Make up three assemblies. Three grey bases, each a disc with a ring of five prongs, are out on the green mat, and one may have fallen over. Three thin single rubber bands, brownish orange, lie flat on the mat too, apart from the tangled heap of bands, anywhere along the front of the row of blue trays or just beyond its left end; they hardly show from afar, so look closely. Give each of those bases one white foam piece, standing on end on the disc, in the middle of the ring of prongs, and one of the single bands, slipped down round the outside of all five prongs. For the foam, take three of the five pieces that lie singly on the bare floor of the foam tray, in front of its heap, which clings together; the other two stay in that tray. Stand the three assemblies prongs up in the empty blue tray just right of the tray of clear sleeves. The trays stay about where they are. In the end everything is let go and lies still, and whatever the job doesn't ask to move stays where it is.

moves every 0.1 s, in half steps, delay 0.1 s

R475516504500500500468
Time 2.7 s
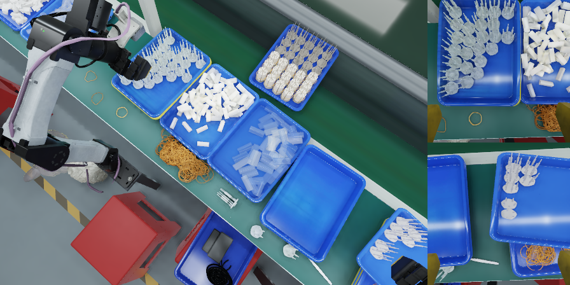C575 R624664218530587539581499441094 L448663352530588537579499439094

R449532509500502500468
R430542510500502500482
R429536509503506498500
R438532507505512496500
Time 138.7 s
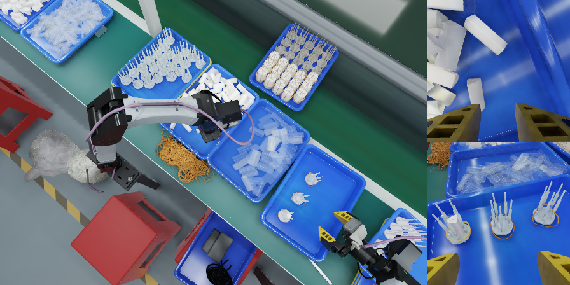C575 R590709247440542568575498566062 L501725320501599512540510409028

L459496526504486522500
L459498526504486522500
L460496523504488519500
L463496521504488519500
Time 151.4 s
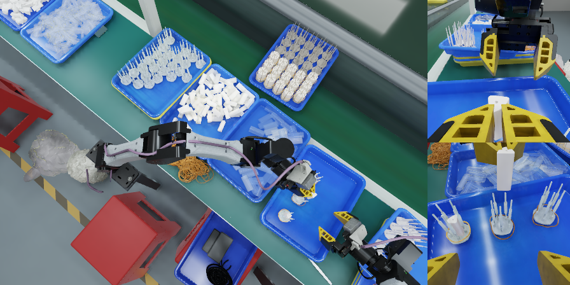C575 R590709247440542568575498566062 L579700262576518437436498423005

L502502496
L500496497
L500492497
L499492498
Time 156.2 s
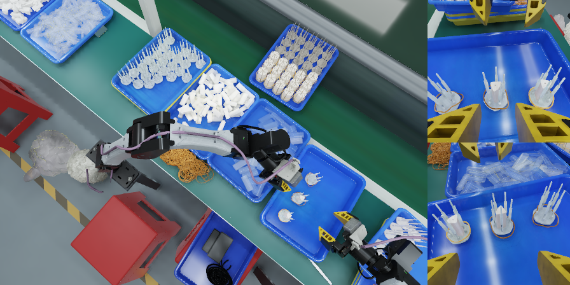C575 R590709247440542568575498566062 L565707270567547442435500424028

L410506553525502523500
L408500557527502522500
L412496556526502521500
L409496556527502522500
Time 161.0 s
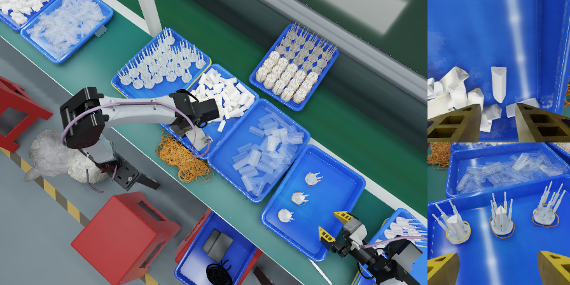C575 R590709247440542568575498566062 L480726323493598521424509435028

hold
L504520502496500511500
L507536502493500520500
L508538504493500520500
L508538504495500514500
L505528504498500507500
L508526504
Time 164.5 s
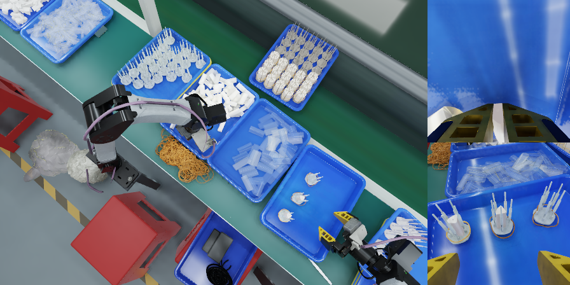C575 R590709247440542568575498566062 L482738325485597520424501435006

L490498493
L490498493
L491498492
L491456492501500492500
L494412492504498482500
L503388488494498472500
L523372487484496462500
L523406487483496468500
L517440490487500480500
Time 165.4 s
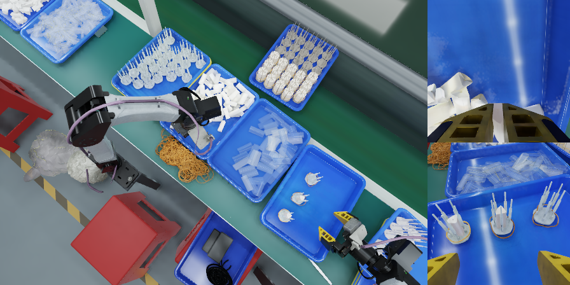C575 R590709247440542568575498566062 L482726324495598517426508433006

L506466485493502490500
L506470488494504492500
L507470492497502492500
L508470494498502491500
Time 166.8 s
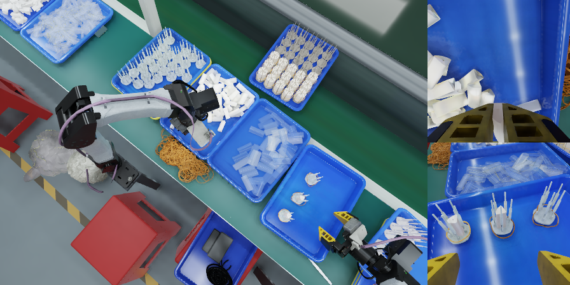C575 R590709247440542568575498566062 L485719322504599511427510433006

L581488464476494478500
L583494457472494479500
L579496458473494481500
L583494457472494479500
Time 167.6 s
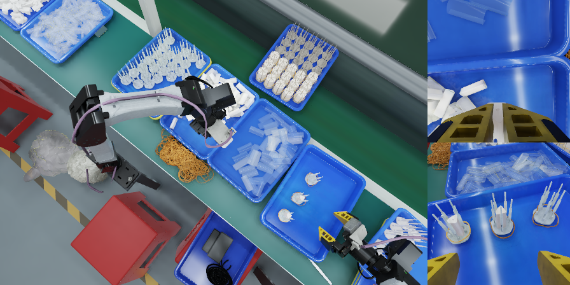C575 R590709247440542568575498566062 L507711313526596490431512428006

L593490460472494476500
L596488458471494475500
L599486458469494473500
L593488460471494475500
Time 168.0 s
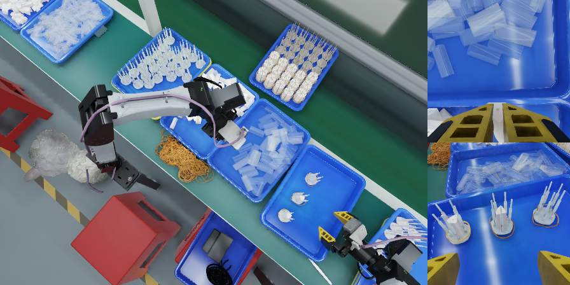C575 R590709247440542568575498566062 L517709309536591481434511426006

L597486459471494472500
L600484457470494470500
L595484460471494472500
L601480458470496470500
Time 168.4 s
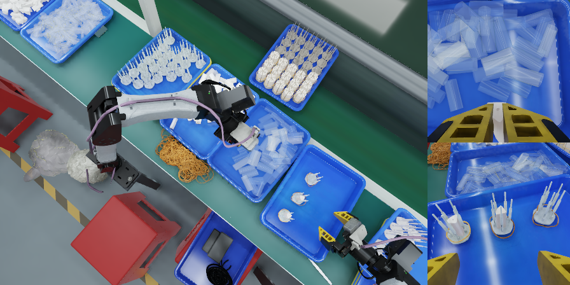C575 R590709247440542568575498566062 L530705303548582470437509423006

L604478459470496470500
L599478462473496471500
L600478460471496469500
L601476458469496469500
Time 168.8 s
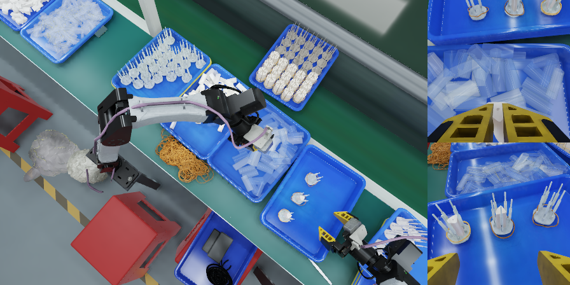C575 R590709247440542568575498566062 L542702298559572462440507420006

L599476462471496469500
L603474460471496469500
L604472459470496467500
L598470461473496468500
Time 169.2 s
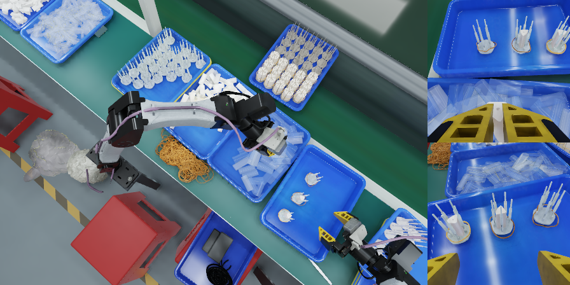C575 R590709247440542568575498566062 L552700294566561457443504418006

L598470461472496466500
L601468461472496466500
L596468465473498468500
L597478462474498469500
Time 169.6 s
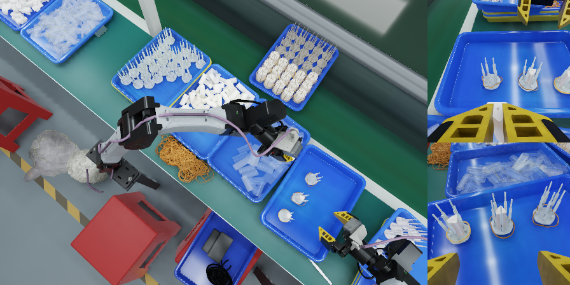C575 R590709247440542568575498566062 L567696288575545452446501416006

L594488462477498473500
L588494464478498474500
L575506466486498481500
L559514473490498487500
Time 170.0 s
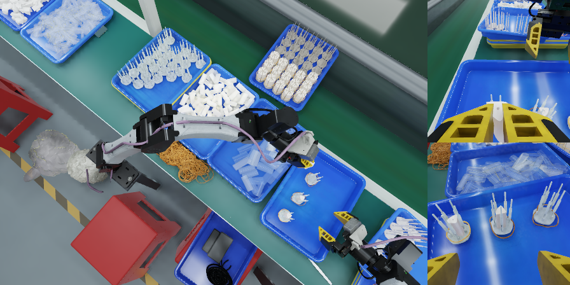C575 R590709247440542568575498566062 L578694284579533449446499416006

L550516480494498489500
L544518485496498491500
L539522488498496494500
L534526489499496496500
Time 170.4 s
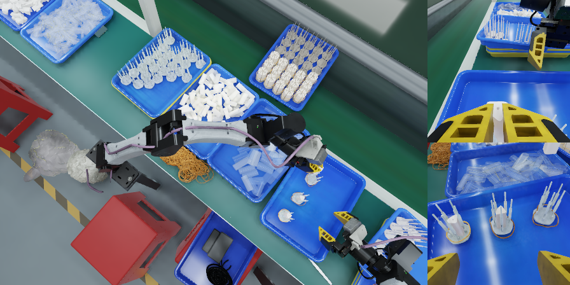C575 R590709247440542568575498566062 L585695281580528447445498416006

L530528490
L527532489
L527536489
L526536491
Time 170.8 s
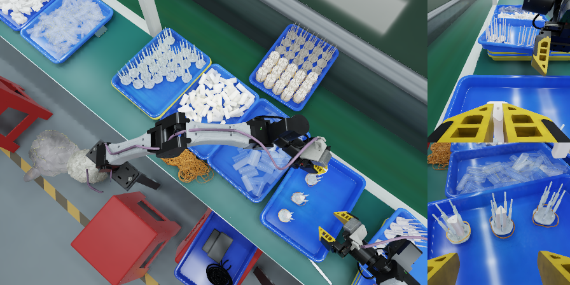C575 R590709247440542568575498566062 L588695280581526447446499416006

L521536492
L517532492
L512528493
L514526495
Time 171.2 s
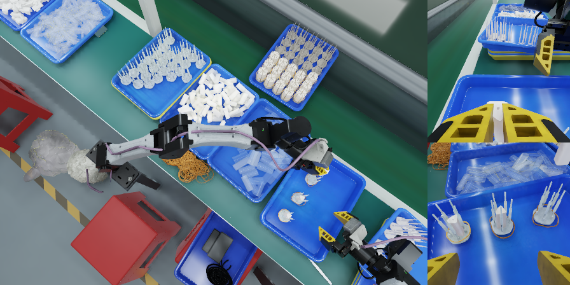C575 R590709247440542568575498566062 L590696279581527447446499416006

L512526493
L512524493
L511522494
L509512498
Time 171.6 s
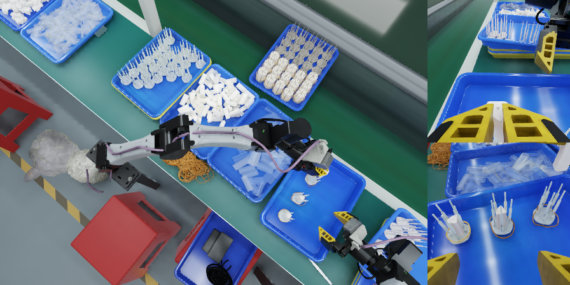C575 R590709247440542568575498566062 L590698279581527448446498416006

L506496501
L504486505500500493500
L502484503
L500488503
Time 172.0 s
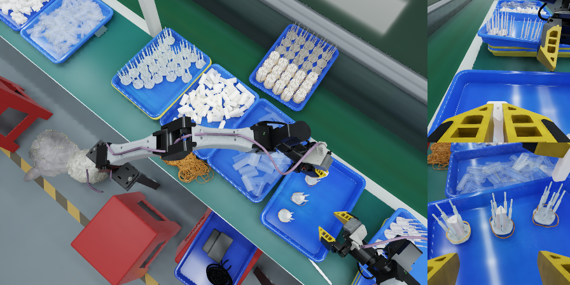C575 R590709247440542568575498566062 L591701278581527448447498415006

L500494503
L498496501
hold
hold
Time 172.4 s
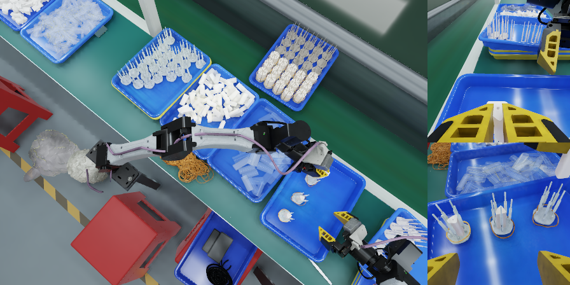C575 R590709247440542568575498566062 L591700278582525448447499415006

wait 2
L498504497
L496508495
L496516495
L498524497
L497534500
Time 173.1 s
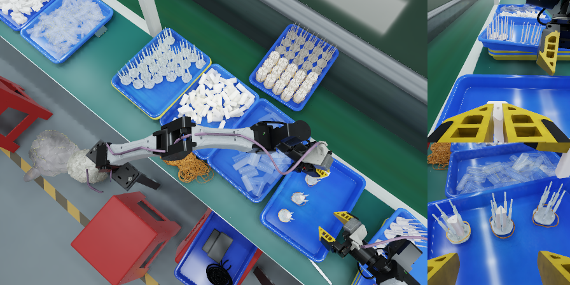C575 R590709247440542568575498566062 L591700278582525448447499415006

L497544500
L497552500
L497554500
L497556500
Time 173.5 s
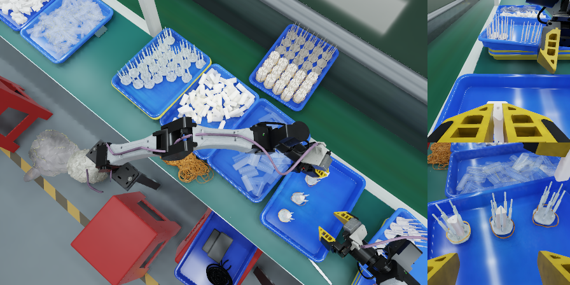C575 R590709247440542568575498566062 L591701278582524448447500415006

L497558500499500506500
L496560498500500507500
L496558498500500507500
L496554498500500507500
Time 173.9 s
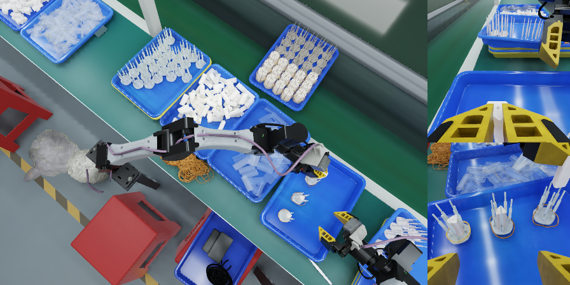C575 R590709247440542568575498566062 L591704278582524448447500415006

L497550500499500506500
L496546498499500506500
L496544498499500506500
L496542498500500507500
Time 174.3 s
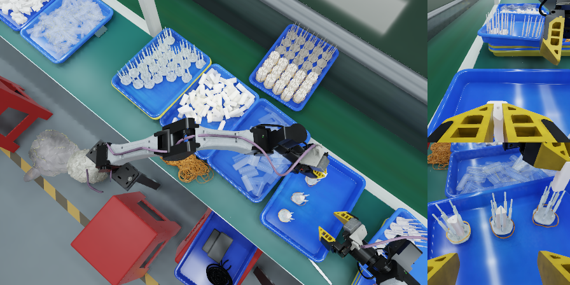C575 R590709247440542568575498566062 L591705278582523448447500415006

L496540498500500507500
L496540498500500507500
L496538498500500507500
L497528500
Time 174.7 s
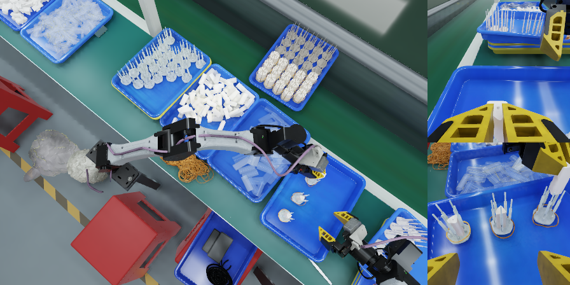C575 R590709247440542568575498566062 L591708278582525448447499415006

L499512498
hold
L500492500
L500492500
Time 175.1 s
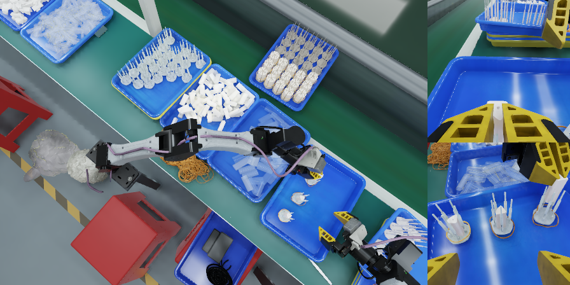C575 R590709247440542568575498566062 L591711278581526448447498415006

L500492500
L500492500
L500492500
L500492500
L500492500
L500494500
L500494500
L500492500499500498534
L500490500499500498534
L500482500499500498519
L500476500
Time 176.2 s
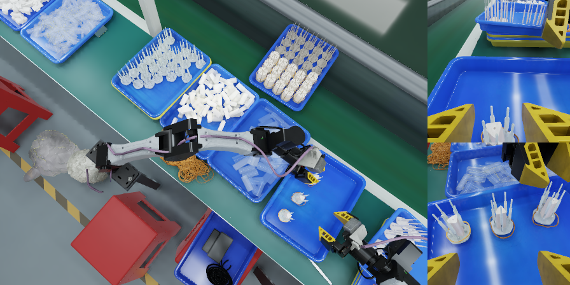C575 R590709247440542568575498566062 L591711278581526448447498415039

L484452509
L467428520
L451416532
L449398536500500493500
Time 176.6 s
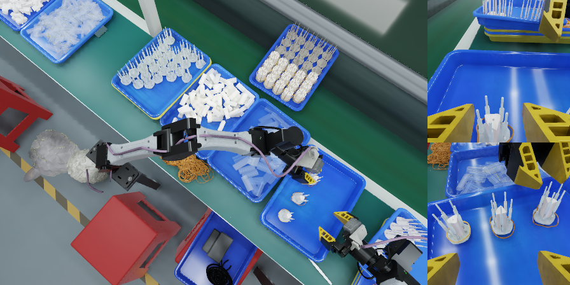C575 R590709247440542568575498566062 L588712278580529448447495416039

L454400542502500489500
L472424536502500489500
L476444528500500490500
L477460520500502493500
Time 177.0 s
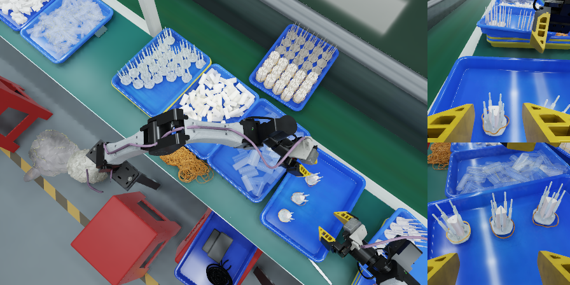C575 R590709247440542568575498566062 L582702283581528449447496415039

L473462518500502493500
L478448521500502490500
L481436522500502487500
L484432522502500486500
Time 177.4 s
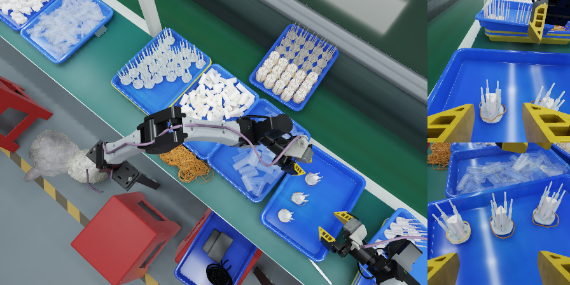C575 R590709247440542568575498566062 L578704284580530448447494415039

L483438520500502487500
L482444519502502489500
L485450516500502490500
L489454516500500490500
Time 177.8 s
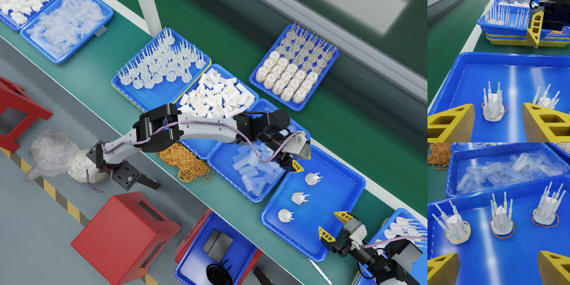C575 R590709247440542568575498566062 L576701286580529448447495415039

L494456512500500490500
L496456511500500490500
L496454511500500490500
L496456511500500490500
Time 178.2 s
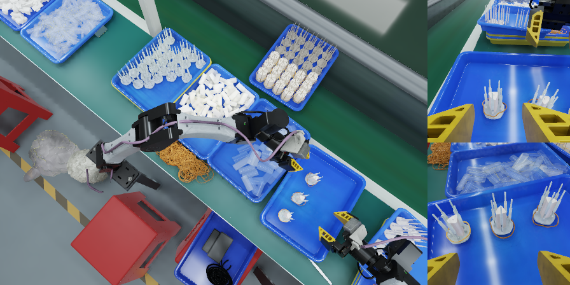C575 R590709247440542568575498566062 L575701286580529448447495415039

L497458510501500492500
L499470506501500494500
L498488501
hold
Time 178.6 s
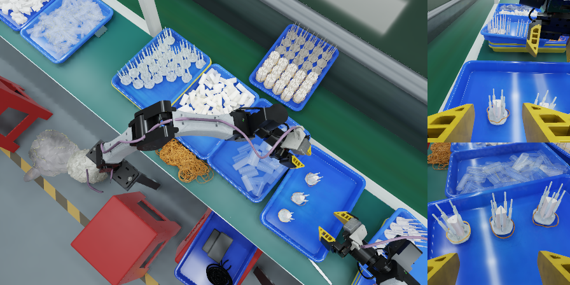C575 R590709247440542568575498566062 L575695287582526448447498415039

L502506499
L502506499
L502506499
L502506499
L502506499
L502506499
L502506499
L502506499
L502504499
L502504499
L502504499
hold
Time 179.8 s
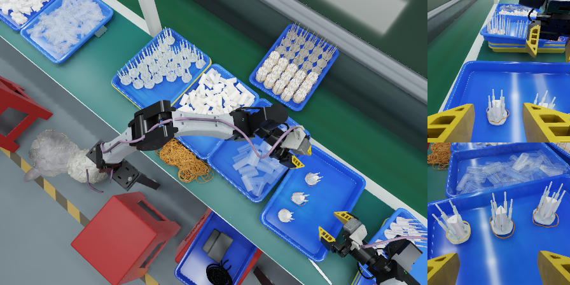C575 R590709247440542568575498566062 L575695287581526448447498415039

L503504500
L501504502
L501504502
L500508500
L500508500
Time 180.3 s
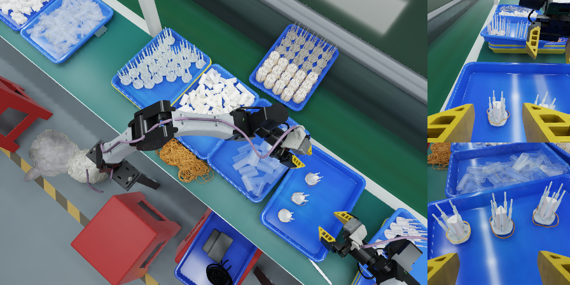C575 R590709247440542568575498566062 L575694287581526448447498415039

L500508500
L500508500
